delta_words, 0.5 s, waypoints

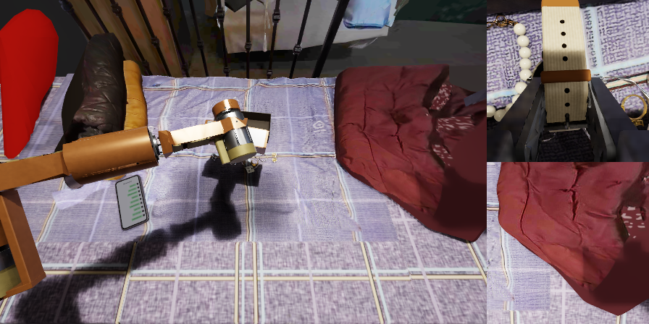R 462 259 258, 0 96 28, 100 -1 2, 84. L -9 520 312, 7 95 31, 98 0 -21, 16. Camera 586, 0 89 45, 100 0 0

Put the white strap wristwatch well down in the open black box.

R right 2 up 1 away 1 L right 2 up 26 near 3 cw 4 close 5
